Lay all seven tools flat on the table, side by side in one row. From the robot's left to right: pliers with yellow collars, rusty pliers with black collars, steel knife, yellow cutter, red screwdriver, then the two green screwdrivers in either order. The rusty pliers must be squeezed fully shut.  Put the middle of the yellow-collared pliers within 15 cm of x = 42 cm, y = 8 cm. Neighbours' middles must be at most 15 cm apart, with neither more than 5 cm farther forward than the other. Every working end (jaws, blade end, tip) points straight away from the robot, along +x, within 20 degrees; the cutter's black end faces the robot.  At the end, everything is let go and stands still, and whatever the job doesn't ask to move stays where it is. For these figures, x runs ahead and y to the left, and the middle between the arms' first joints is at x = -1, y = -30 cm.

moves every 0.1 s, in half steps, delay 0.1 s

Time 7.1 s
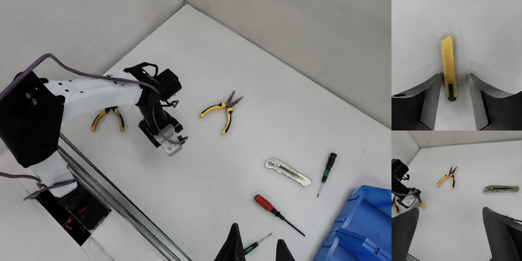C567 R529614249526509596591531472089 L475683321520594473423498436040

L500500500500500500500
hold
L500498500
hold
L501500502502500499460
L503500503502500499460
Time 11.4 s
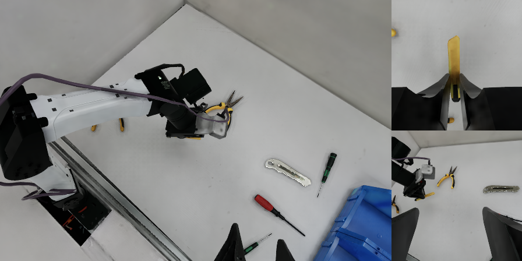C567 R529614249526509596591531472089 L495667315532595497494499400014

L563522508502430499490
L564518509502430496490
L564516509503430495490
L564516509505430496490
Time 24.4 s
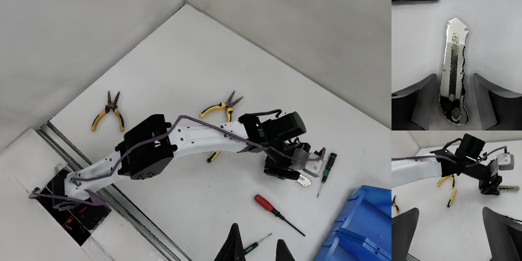C567 R529614249526509596591531472089 L571682293568564464454499411052

L497506500
L497506500
L497506500
L496506501
L497506500
L496506501500500503460
L497506500500500503460
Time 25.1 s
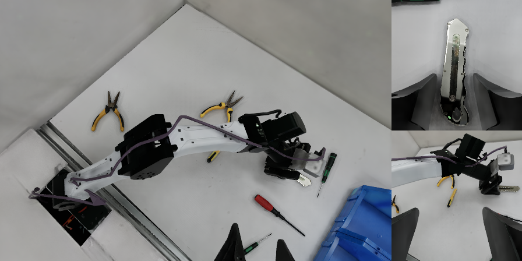C567 R529614249526509596591531472089 L571682293568564465454500411041

L496506501500500503460
L496506498500500503469
L497506500500500503469
L496506498500500503469
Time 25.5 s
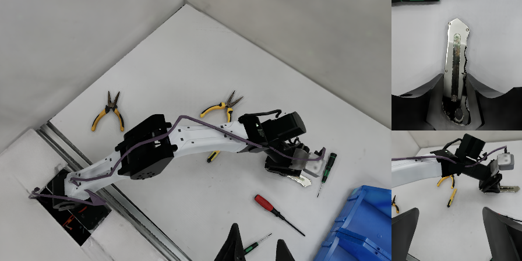C567 R529614249526509596591531472089 L571682293568564464454499411032

L497484500
L497464500
L498432501
L503402500
L511404501501502494490
L518412500501502486490
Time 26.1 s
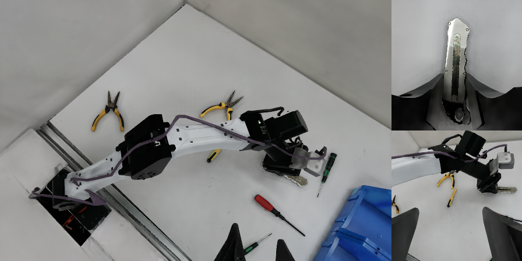C567 R529614249526509596591531472089 L568679293563569465456495411032

L521430501502504483490
L520442499502504483490
L526440500502504480490
L528436500504504479490
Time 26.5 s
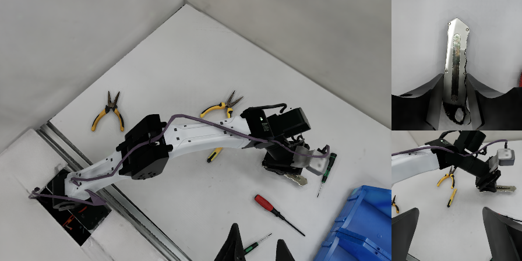C567 R529614249526509596591531472089 L567678293561571465456494411032

L530438502502504477490
L530438502502502480490
L527442501502502480490
L522450498500502484490
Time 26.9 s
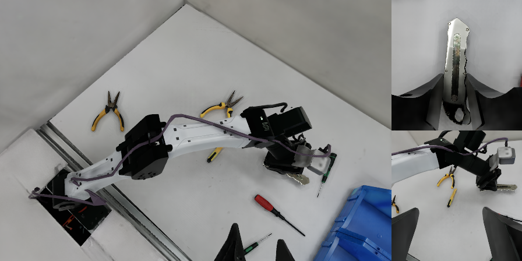C567 R529614249526509596591531472089 L569675293564568465455497411032

L510466497500502490490
L502476496
L500478497
L499482498
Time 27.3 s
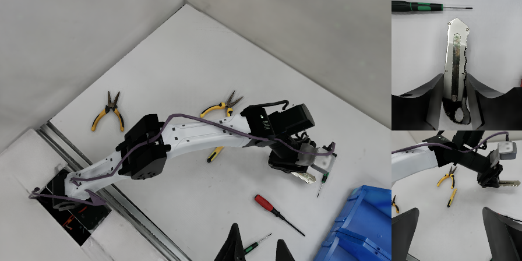C567 R529614249526509596591531472089 L571672293566566465454498411032

L497492500
L497504500
L497512500
L494516499
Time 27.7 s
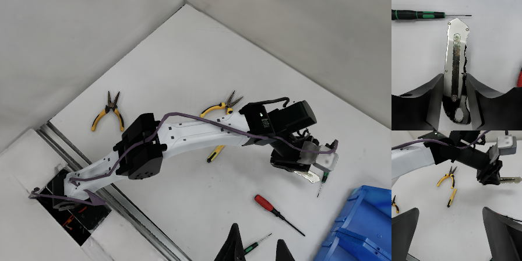C567 R529614249526509596591531472089 L571669293568564465454500411032

L496516501
L496516501
L496516498
L496514498
L496514498
L496514501
L496514501
L482514507498492504490
L469512512498482504490
L448504525500468503490
L446468539504456492490
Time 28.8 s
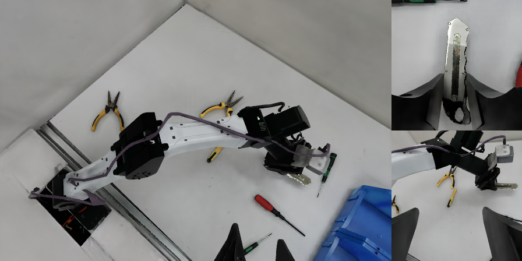C567 R529614249526509596591531472089 L566676292564569464456494410032

L453432556509446482490
L460420568511438476490
L461428573512434477490
L453450572509432482490
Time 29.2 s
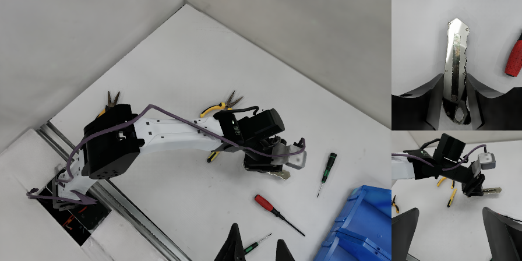C567 R529614249526509596591531472089 L552675295568570479476495403032

L446466570507432487490
L443470570507432487490
L440470572507430487490
L439466573509430485490
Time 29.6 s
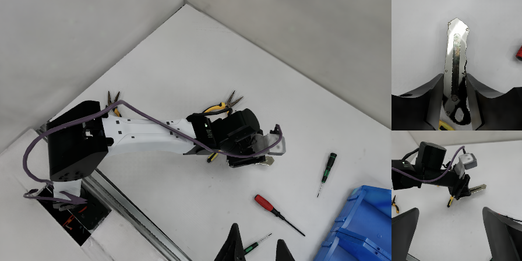C567 R529614249526509596591531472089 L537674302571571503507497400032

L439464573509430485490
L436466573508430488490
L433470573508430488490
L427474572508430488490
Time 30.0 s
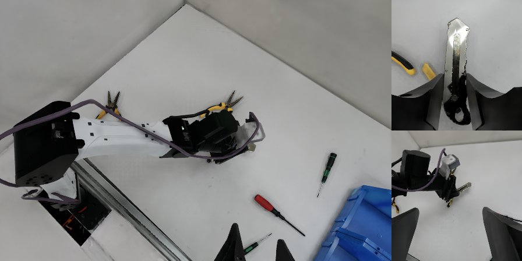C567 R529614249526509596591531472089 L525672308567570523534498406032

L423478570508428491490
L422480572508428491490
L426482568508432491490
L424488565509434492490
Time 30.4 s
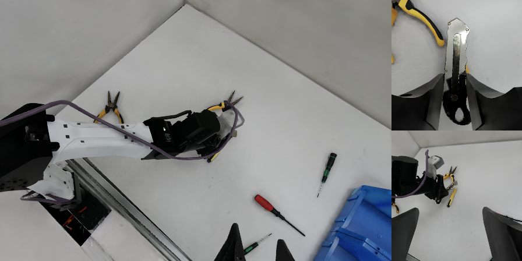C567 R529614249526509596591531472089 L512672313559569542559499419032

L432506558508440494490
L441520554509446495490
L460536543509460495490
L479542535509472495490
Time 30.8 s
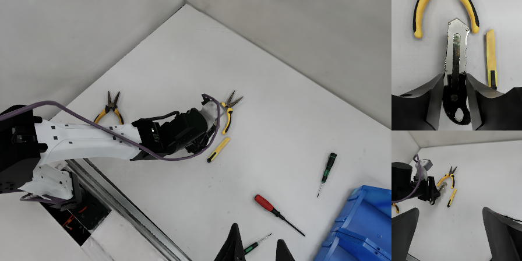C567 R529614249526509596591531472089 L502675317548570554575500434032

L497534531509480492490
L504532527509484495490
L503526526509486495490
L502522524509488498490
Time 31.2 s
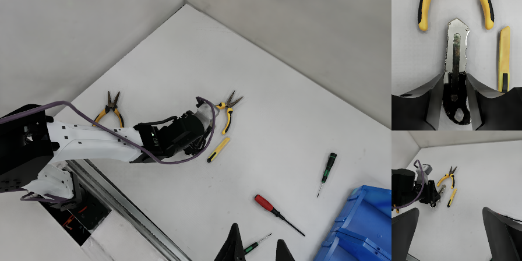C567 R529614249526509596591531472089 L502680318547568555577498436032

L499520524509488498490
L498520523509488498490
L495522522507488499490
L494524521507488499490
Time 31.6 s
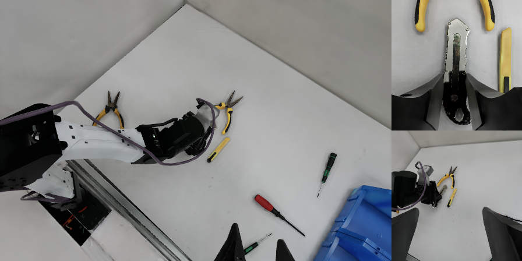C567 R529614249526509596591531472089 L503682318548568556577498436032

L495524522508488501490
L494526521507488502490
L490530519505488503490
L487534516504488505490
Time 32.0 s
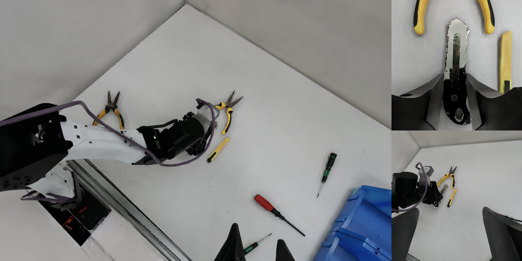C567 R529614249526509596591531472089 L504682319550565557577497436032

L484520515504490507533
L482506512504490507533
L480506511502490509531
L478510511502490509500
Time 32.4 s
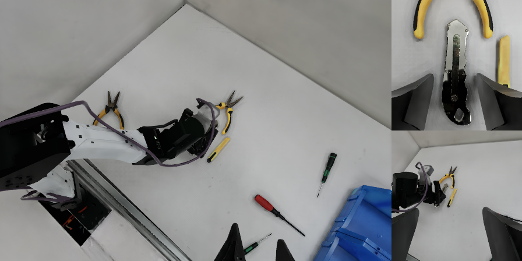C567 R529614249526509596591531472089 L505682320551564558577496437064

L479508512502490509500
L479508512502490509500
L479508512502490509500
L479508512502490509500
L480508511502490509500
L484508508501492507500
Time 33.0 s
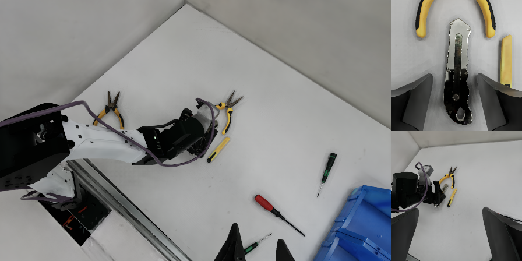C567 R529614249526509596591531472089 L504682320549565559579498438064

L489508506501494507500
L493506504
L496506501
L500504500
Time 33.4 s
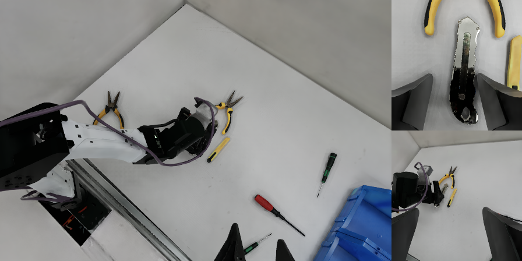C567 R529614249526509596591531472089 L502682321545565561580500440064

L500504500
L500504500
L502504499
L502504499
L502504499
L502504499
L502504499
L502504499
L502504499
L502504499
L500504497
L500504497
L500504497
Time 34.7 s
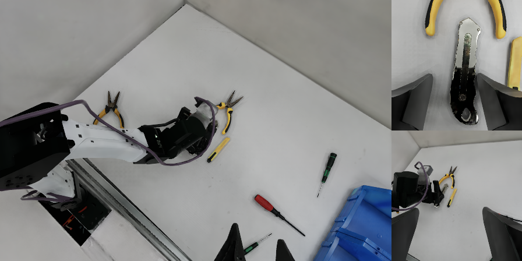C567 R529614249526509596591531472089 L502682321545565561581500441064

R504510502494506499500 L499484498
R508518504490512500500 L499462498
R515532509481522502500 L505436506497502503500
R520540509477530503500 L512408511493502504500
R519528505481526505500 L517404512494502499500
R524524504482532507493 L535414531486504501509
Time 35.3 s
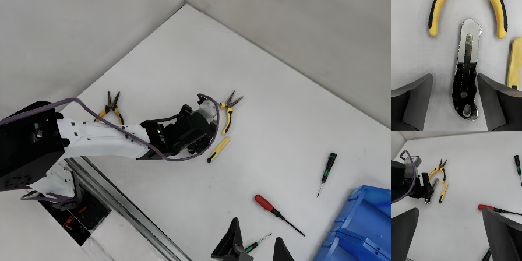C567 R531621252534519592589526462089 L503678322541569560581503441064

R530528502479536509493 L544442539475506510509
R526514500486532509495 L538464534476506512506
R528522500483536511500 L538490534471508518507
R532536498479540509500 L532508523465512526506
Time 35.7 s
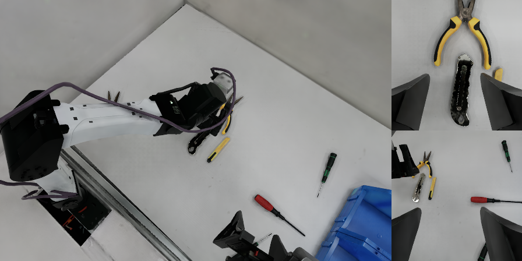C567 R532628254544532584582523448083 L510669332537575555582501443074

R530518496485534510500 L532502517470512520505
R532524498485538510494 L539498525468510518507
R537530495482540512494 L530500527464510522507
R533520496486536509495 L531492522470508517505
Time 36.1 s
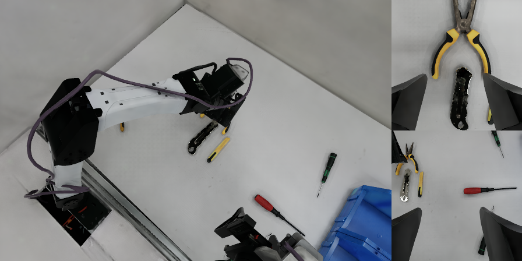C567 R534633255553543573573521435078 L518671339529586542581502441084

R532524498485536510500 L526518520470508517505
R531526493485536510500 L509542505468508521505
R529518494488536510500 L516538507473508517500
R532526498485540513494 L509526498480508511500
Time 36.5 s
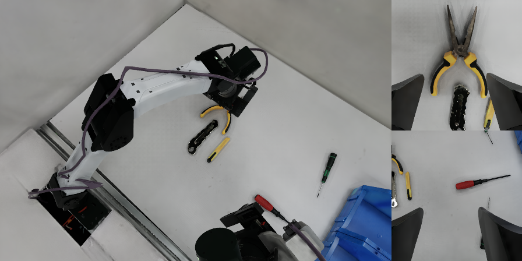C567 R537639257560553560561518423077 L526677346522592532580502440089

R532534495481542515494 L490504485485506507500
R533540496480546519493 L492476484492506499500
R530548496478546523500 L506466492496504493500
R526550491480546526495 L510466497498504491500
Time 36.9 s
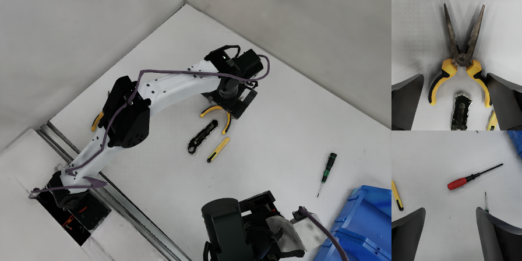C567 R541645259565563542543514411070 L523681345516595526579504439089

R524548491482546528500 L510464497498504491500
R522546492483546530495 L510466500500504490500
R521544494483546530500 L507474499499502493500
R518546493484546531495 L504478502
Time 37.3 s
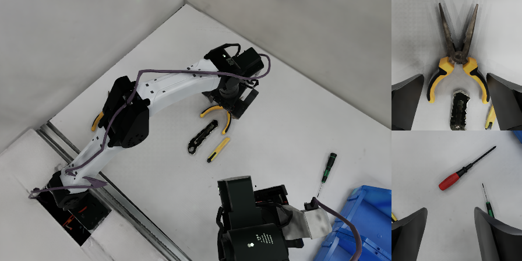C567 R545654261562575522521511403064 L524680344518595524578501438089

R516546492485546533500 L503478503
R515544490487546531494 L503478503
R515542493490548532500 L504480505
R513542494491546533495 L503484503
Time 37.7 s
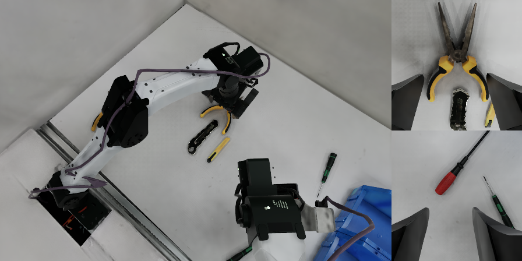C567 R549662263553585506498509400058 L524678344519595524578500438089

R513544494491546533500 L503494503
R512544496494546533495
R510542497494546533500 L500506500
R507540496495544532495 L500506500
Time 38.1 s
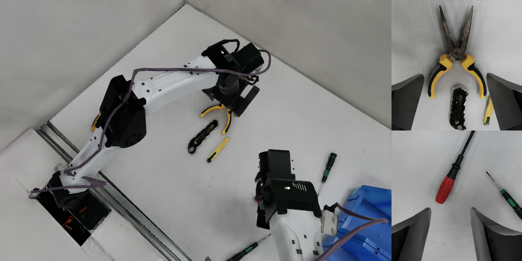C567 R552670264538592495475505403054 L525676345520595525578500438089

R506534498498540530500 L499508498
R502528496499534524500 L499508498
R497514497500524516500 L499508498
R497514497499520514500 L497508500
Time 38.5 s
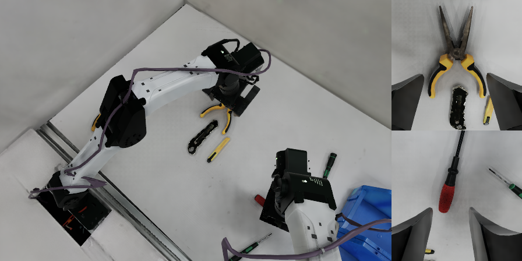C567 R554675265526596491460502408051 L525676345521595525578499438089

R499516493496518511500 L499508498
R504518492496518511500 L499508498
R505520491496520511500 L497508500
R504520489496518511500 L497508500
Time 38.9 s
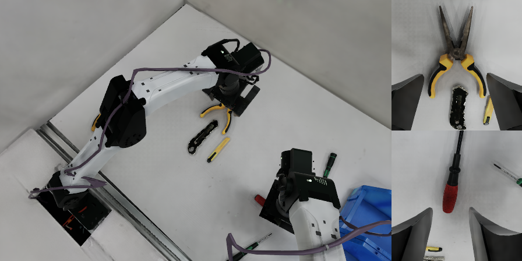C567 R554677267519598492452502412051 L525676345521595525578499438089

R503522487494518512500 L499508498
R500520484492514509500 L499508498
R498518478489510506500 L499508498
R497512477490506503500 L499508498
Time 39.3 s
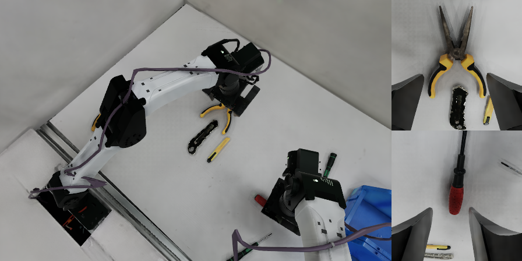C567 R555678268515599493447502415051 L525676345521595525578499438089

R495510475490504503500 L499508498
R495508475488504502500 L497508500
R497508474488504502500 L497508500
R497508474488504502500 L497506500
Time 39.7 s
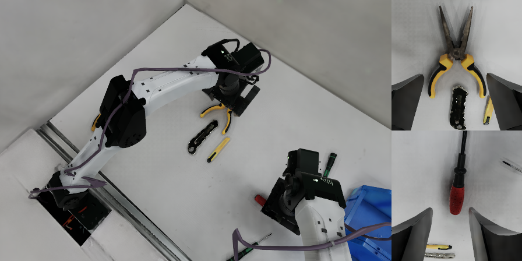C567 R555678269514599493446502416051 L524676345520595525578500438089

R498508476488502502500 L500506500
R499508480491502502500
R500504487493500501500
R501502494
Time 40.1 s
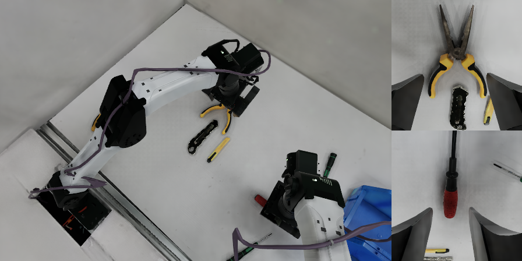C567 R555679266513598488445497416051 L524677345520595525578500438089

hold
R503498503
R502496506
R502496506
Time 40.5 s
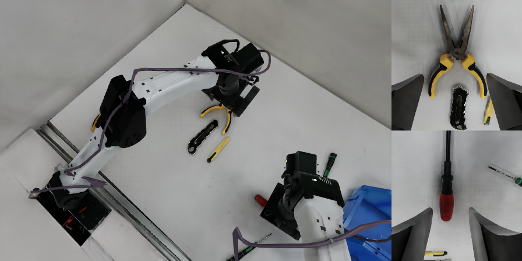C567 R554680265513598487445496416051 L524677345520595525578500438089

R502496506
R502496506
R502496506
R502496506
R502496506
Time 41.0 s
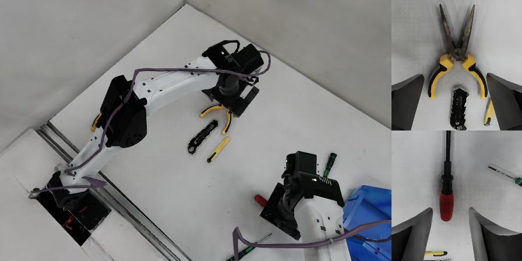C567 R554680265513598487445496416051 L524677345519595525578500438089

R502496506
R502496506
R502496506
R501496504
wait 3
L504502502502500499500
L507508502504502499500
L510512502
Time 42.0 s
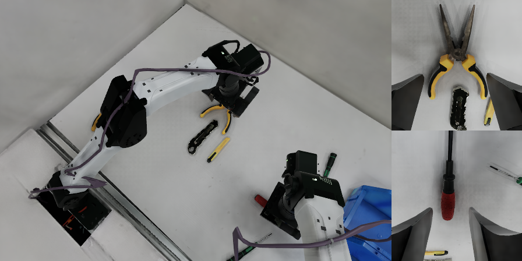C567 R555680265513598487445496416051 L524677345520595525578500438089

L505514503
L504518502
L504524499
L504528499501502502500
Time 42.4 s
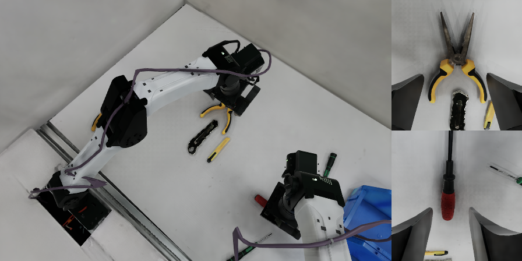C567 R555680265513598487445496416051 L525678346521594527579500438089

L504522499
L504520499
L503520497
L502524496
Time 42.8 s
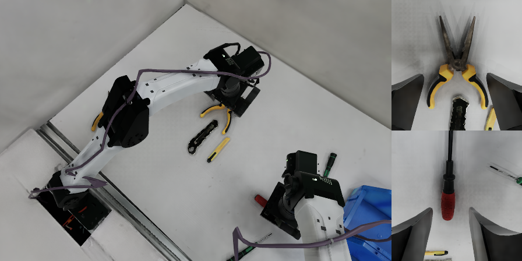C567 R555680265513598487445496416051 L526680347521594527579500438089

L499528493
L501528494
L501526494
L501526494
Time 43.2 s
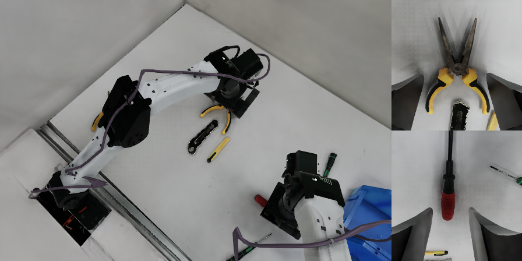C567 R555680265513598487445496416051 L526683347521594527579501438089

L501528494
L499528493
L500500500500500500500
L500500500
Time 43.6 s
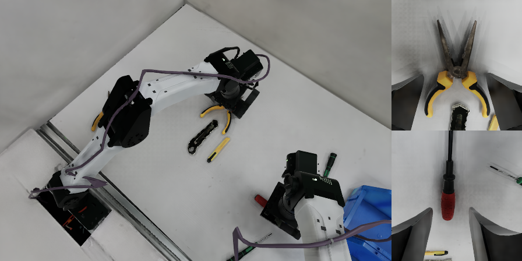C567 R555680265513598487445496416051 L526683347522594528579500438089

hold
hold
L499500498500500500460
L499500498500500500460
L499502498500500500460
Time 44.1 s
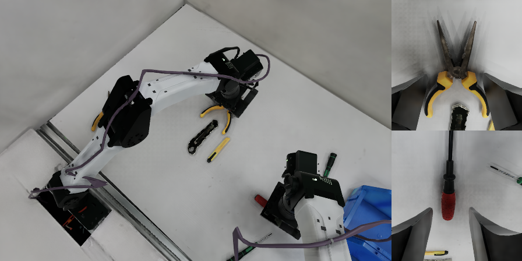C567 R555680265513598487445497416051 L527683347522594528579500438053

L497502500500500500460
L497502500498500501460
L500502497498500501461
L500502497498500501461
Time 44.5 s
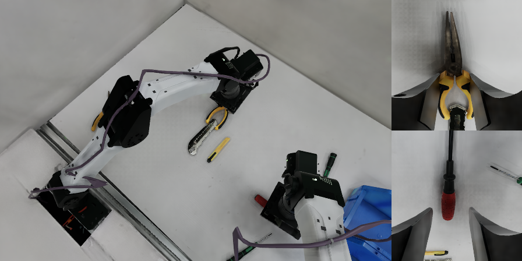C567 R555680265513598487445497416051 L526683347521594528579501438040

L500502497498500501461
hold
hold
L500484497
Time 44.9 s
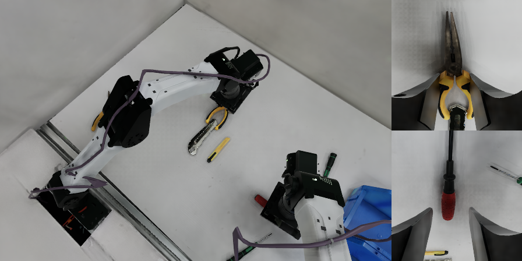C567 R555680265513598487445497416051 L526683347521594528579501438040

L500468497
L500442497
L500414497
L500420497
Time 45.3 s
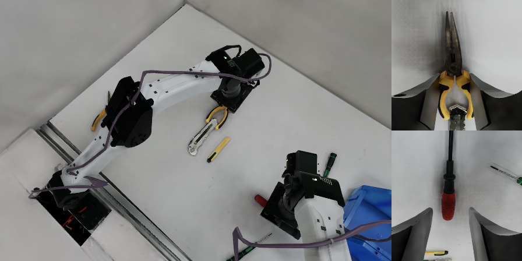C567 R555680265513598487445497416051 L527680347520594528579501438040

L496442495
L488474492
L487486490
L492484494
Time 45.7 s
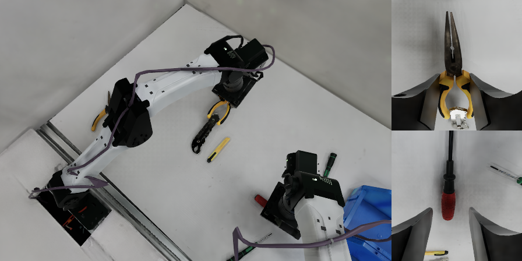C567 R555680265513598487445497416051 L527675347520594528579501438040

L496484495
L499484496
L500484497
L500484497
